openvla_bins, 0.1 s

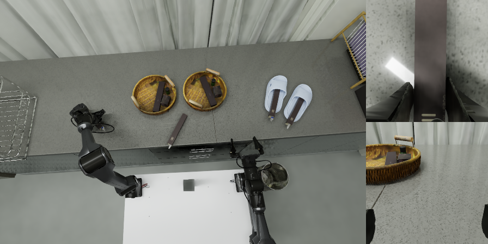R 290 85 952, -10 -88 46, 99 -11 1, 100. L -476 -3 1071, -20 9 98, 73 -65 21, 27. Camera 1017, -3 -33 -94

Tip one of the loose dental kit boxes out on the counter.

128 128 128 128 128 128 255 134 120 130 130 129 135 65
